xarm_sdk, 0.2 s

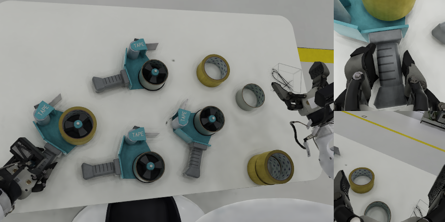R 421 -292 244, 92 39 -6, 39 -90 20, 119. L 239 314 31, 58 -52 -63, -67 -74 0, 36. Camera 161 205 848, 24 -25 -94, -6 -97 24
right.set_servo_cartesian([421.2, -292.3, 243.6, 105.7, -77.9, 97.7])
right.set_gripper_position(842)
left.set_servo_cartesian([239.4, 314.5, 31.2, 179.9, -51.1, -41.9])
left.set_gripper_position(252)

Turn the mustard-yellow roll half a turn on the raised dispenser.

right.set_servo_cartesian([419.0, -272.0, 241.3, 104.8, -78.6, 98.7])
right.set_gripper_position(850)
left.set_servo_cartesian([250.0, 303.1, 66.8, 183.7, -52.0, -45.8])
left.set_gripper_position(0)
